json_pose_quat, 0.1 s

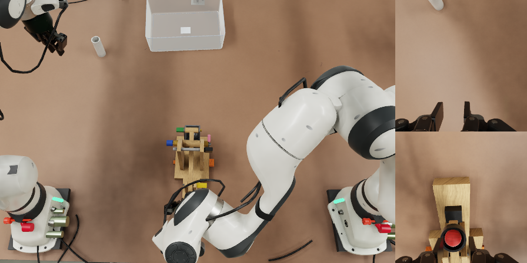R -4 27 113, 50 1 -87, 3 100 2, 35. L 428 443 332, 0 0 -100, -41 -91 0, 30. Camera -239 -15 1154, 42 1 -91, 0 -100 -1
{"right": {"position": [-0.004, 0.027, 0.113], "rotation": [0.259, 0.018, 0.966, 0.008], "gripper": 0.035}, "left": {"position": [0.428, 0.443, 0.332], "rotation": [0.001, 0.978, -0.209, 0.001], "gripper": 0.030}}

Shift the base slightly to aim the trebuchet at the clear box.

{"right": {"position": [-0.005, 0.010, 0.161], "rotation": [0.249, 0.053, 0.967, -0.005], "gripper": 0.036}, "left": {"gripper": 0.029}}
